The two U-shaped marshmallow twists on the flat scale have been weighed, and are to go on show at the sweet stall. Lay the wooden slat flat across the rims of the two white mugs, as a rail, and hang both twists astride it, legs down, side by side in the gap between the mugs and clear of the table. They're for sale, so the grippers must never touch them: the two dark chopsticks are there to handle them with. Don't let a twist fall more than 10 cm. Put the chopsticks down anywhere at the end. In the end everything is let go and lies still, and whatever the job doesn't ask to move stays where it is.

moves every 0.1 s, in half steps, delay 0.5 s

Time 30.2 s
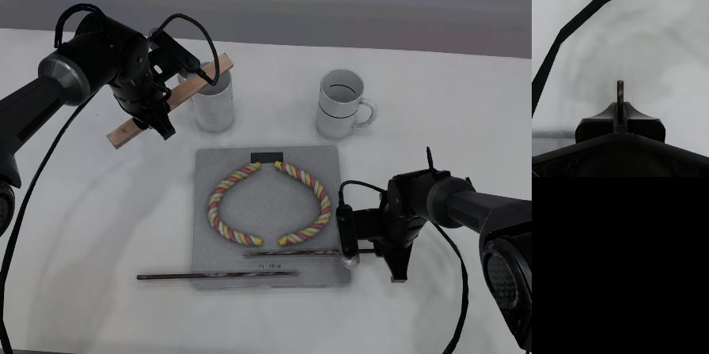C564 R546712318499600501503501400006 L456678365495596526444476579024

L572496542519536512490
L559496535517530509490
L565496534517534509490
L574496540519536510490
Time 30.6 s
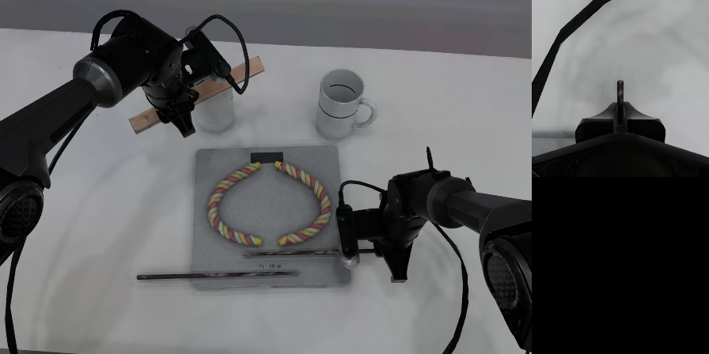C564 R546712318499600501503501400006 L465678370496594533459468585024

L559494535517528509490
L567494534519532508490
L568494536519532508490
L561494535517530509490
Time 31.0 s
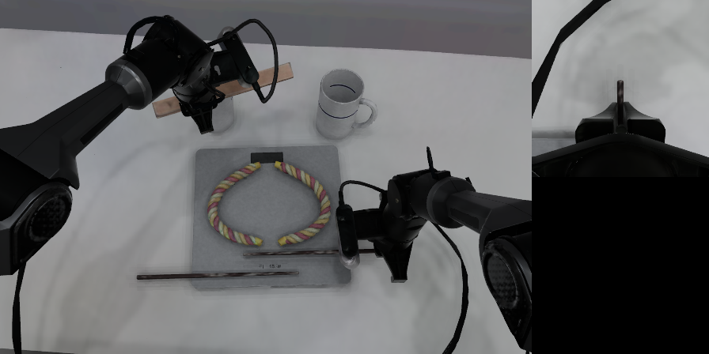C564 R546712318499600501503501400006 L473678373497592538473462589024

L553502535513526507490
L543508534510520505490
L535512533509516505490
L528512526504512504490
